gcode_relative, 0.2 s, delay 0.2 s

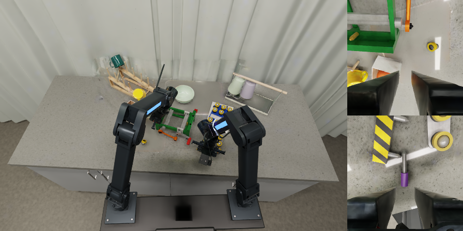R 253 -144 61, -6 2 -100, -40 -91 0, 27. L 408 124 183, 21 30 -93, -94 34 -10, 17. Camera -164 44 1059, 56 -2 -83, -3 -100 0

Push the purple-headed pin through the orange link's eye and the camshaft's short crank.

T1 G91 G1 X0.2 Y0.0 Z-1.1 A0.0 B0.0 C0.0 S25.9
T2 G91 G1 X0.0 Y0.0 Z0.0 A0.0 B0.0 C0.0 S17.2
